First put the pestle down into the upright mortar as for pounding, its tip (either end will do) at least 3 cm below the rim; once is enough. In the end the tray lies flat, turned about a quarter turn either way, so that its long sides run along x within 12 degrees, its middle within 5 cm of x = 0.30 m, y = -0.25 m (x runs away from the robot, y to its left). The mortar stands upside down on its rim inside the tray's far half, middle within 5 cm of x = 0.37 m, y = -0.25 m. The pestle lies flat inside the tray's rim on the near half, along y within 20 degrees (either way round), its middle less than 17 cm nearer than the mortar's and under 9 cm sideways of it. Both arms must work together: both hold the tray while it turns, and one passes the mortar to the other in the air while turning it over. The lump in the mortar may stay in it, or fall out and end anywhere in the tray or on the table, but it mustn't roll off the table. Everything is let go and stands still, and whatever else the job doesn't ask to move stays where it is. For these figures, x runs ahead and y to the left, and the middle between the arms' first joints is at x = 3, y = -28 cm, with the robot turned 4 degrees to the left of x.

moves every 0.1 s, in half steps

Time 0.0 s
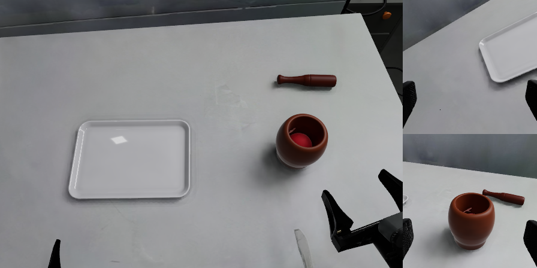C562 R564643297468523592594498533100 L429650276498532595589543487100

R501496504489502504460
R500490510478506508460
R501486518467510515461
R502482525463512516480
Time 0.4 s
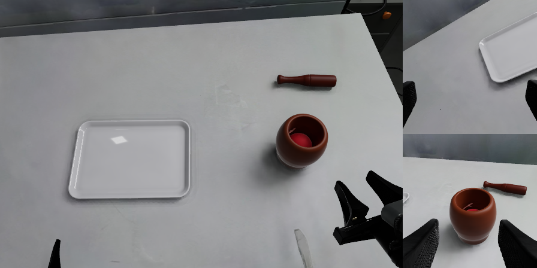C562 R564642299469534589595507530050 L429650276498532595589543487100

R502486533458514519493
R502488537456516521500
R501494543456518521500
R502498547458520519500
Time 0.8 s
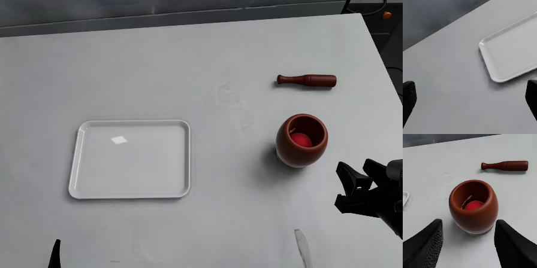C562 R564640305472552581595524518046 L429650276498532595589543487100

R503500553458522519500
R505502556461522516500
R506506558461522514500
R506510560461524516500
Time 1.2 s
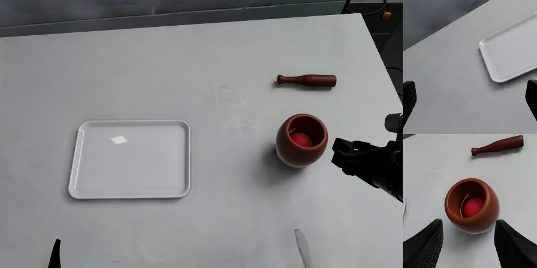C562 R564641315475567570593536498046 L429650276498532595589543487100

R509516563461526514500
R511520565463528514500
R511524567463530514500
R511526567463532514500
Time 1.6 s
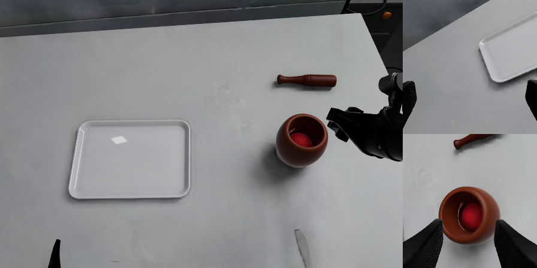C562 R564644326479579557587542475046 L429650276498532595589543487100

R513528567465534514500
R515528568467536515500
R514528569469538513500
R512526569471540513500
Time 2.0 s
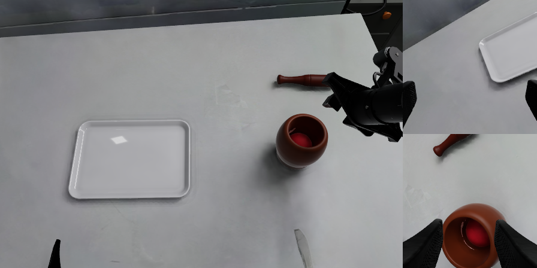C562 R565649338482587546576542450046 L429650276498532595589543487100

R512526571474540512500
R514528571474542510500
R516530574474544510500
R516532574476544508500
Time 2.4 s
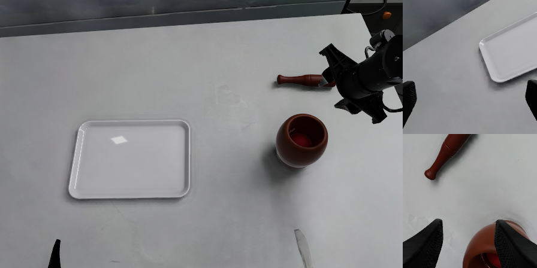C562 R566654350486592537558538428046 L429650276498532595589543487100

R516536574478546508500
R516538574479546506500
R518542572481548505500
R519542568481546505500
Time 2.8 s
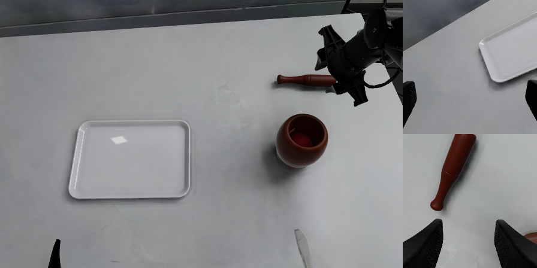C562 R567660364490595530535531412046 L429650276498532595589543487100

R515530543487532502500
R514528535490528500500
R514528535490528500500
R514528537490528500500
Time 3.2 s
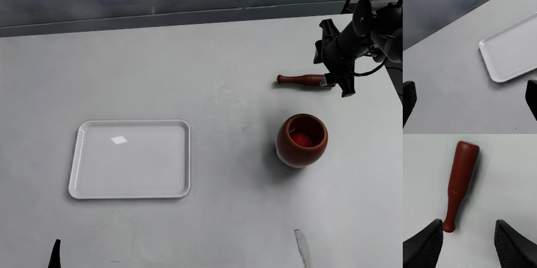C562 R568665371493596526519527406046 L429650276498532595589543487100

R512524524492522499500
R513520519494518497500
R511518516494514497500
R510516514494514497500
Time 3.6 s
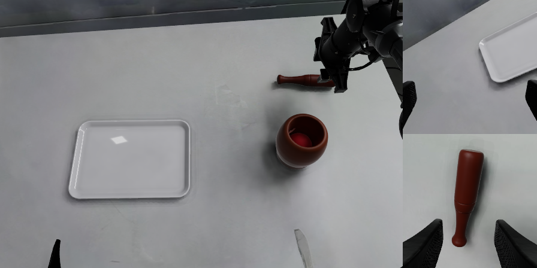C562 R569668375495597524508525403046 L429650276498532595589543487100

R510516512494512499500
R510514510494512499500
R508514510496510497500
R508514510496510497500
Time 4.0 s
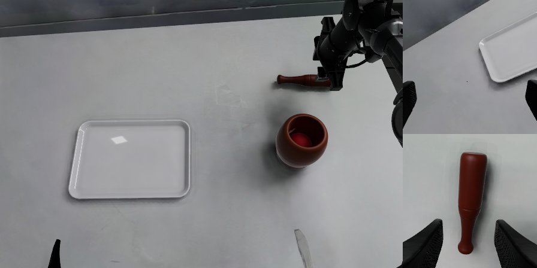C562 R570671378496597523502523403046 L429650276498532595589543487100

R509510506496508497500
R508506501496506497500
R506504499
R507502497
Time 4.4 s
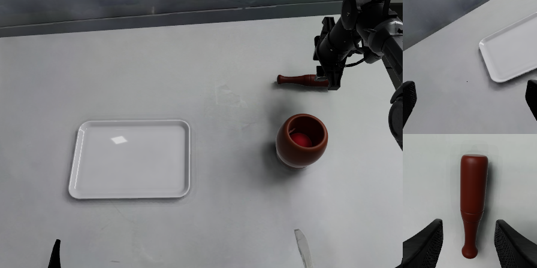C562 R570672379497597523499523403046 L429650276498532595589543487100

R509502497
R509502497
R506502499
hold
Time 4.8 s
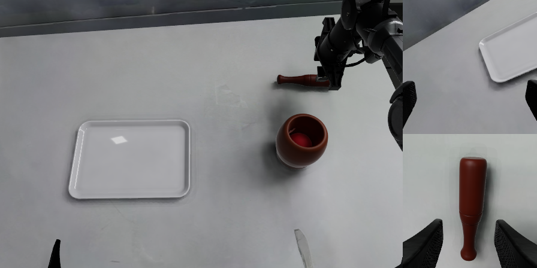C562 R570672378498598522499522402046 L429650276498532595589543487100

hold
hold
hold
R503524505
R505544509500504500500
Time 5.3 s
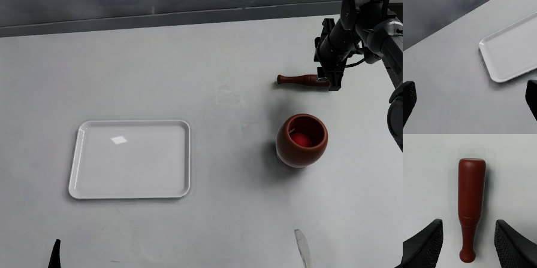C562 R571673378498598521499521402046 L429650276498532595589543487100

R507556509
R507544507
R507536507
R507530509
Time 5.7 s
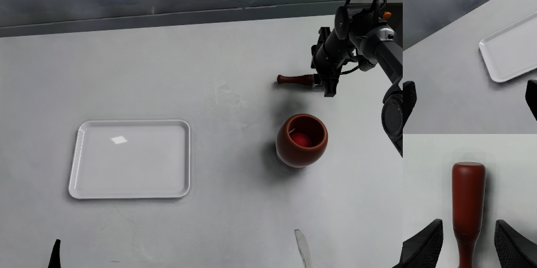C562 R571680379499598520498520402046 L429650276498532595589543487100

R507530509
R505528507500502500500
R505524505
R505522505
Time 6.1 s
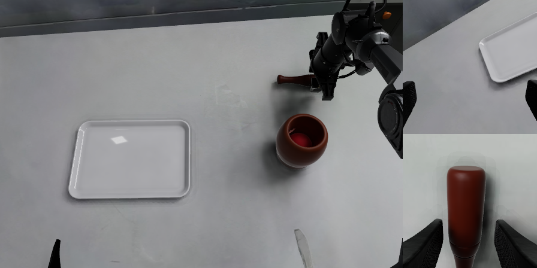C562 R571685380499598519498519402046 L429650276498532595589543487100

R505518509
R507518509
R507514507
R505506507
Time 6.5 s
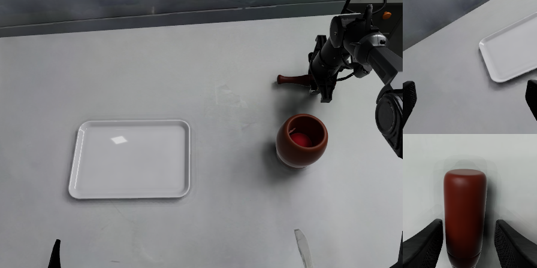C562 R571687380499598519498519402046 L429650276498532595589543487100

R505502505
R503502505
R503502505
R503502505
R504502503
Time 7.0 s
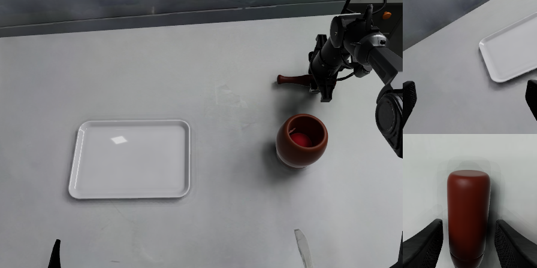C562 R572687381499598520498520402046 L429650276498532595589543487100

hold
hold
hold
hold
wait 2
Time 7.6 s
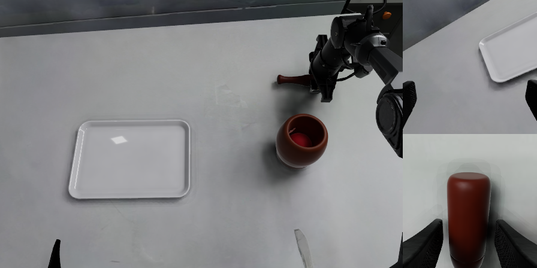C562 R572688381499598520497520402046 L429650276498532595589543487100

R500500500500502500460
R500500500500502500460
R500500500500502500469
R500500500500500500470
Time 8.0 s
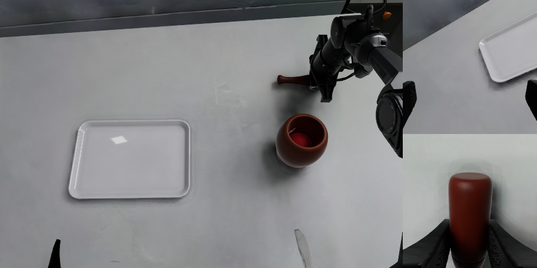C562 R572688381499598520497520402031 L429650276498532595589543487100

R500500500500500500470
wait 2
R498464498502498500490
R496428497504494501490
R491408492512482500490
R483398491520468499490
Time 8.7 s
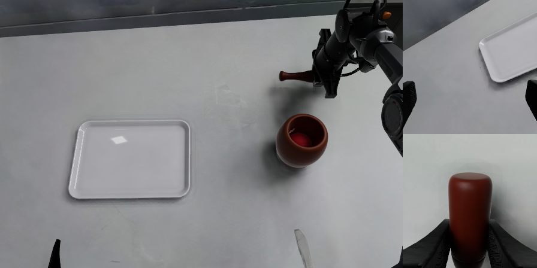C562 R572680380499597523502523403031 L429650276498532595589543487100

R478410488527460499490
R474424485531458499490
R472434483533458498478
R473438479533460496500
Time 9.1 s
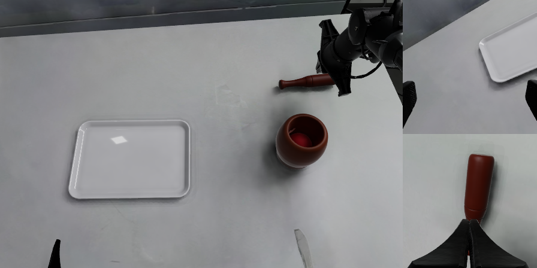C562 R570670377495594534521535409000 L429650276498532595589543487100

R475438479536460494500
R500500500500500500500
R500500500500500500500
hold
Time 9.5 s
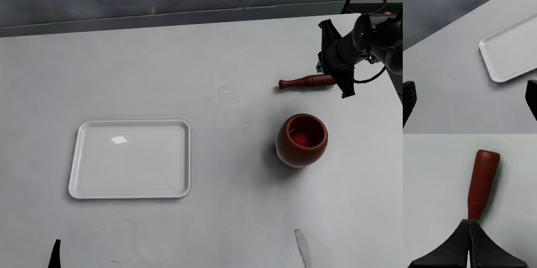C562 R569666375492591541529541413000 L429650276498532595589543487100

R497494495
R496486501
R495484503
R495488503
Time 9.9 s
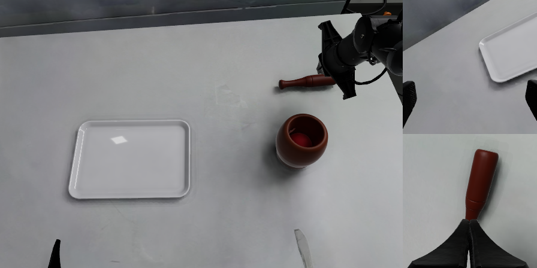C562 R569666374492591541531541414000 L429650276498532595589543487100

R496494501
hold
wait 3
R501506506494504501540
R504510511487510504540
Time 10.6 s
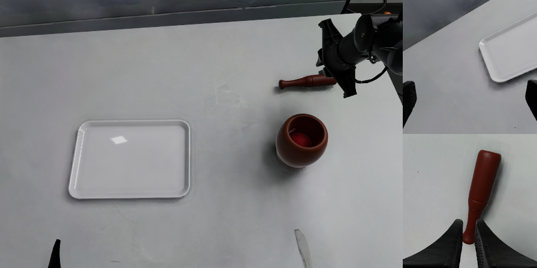C562 R569665375492591541531542415011 L429650276498532595589543487100

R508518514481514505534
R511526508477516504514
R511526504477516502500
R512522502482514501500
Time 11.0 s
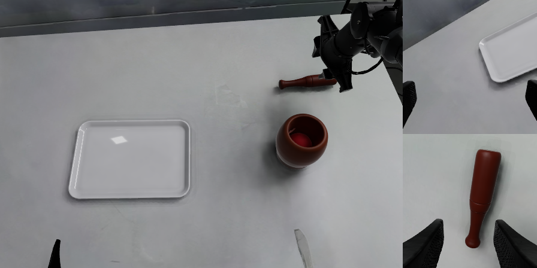C562 R569667377492594534524535410045 L429650276498532595589543487100

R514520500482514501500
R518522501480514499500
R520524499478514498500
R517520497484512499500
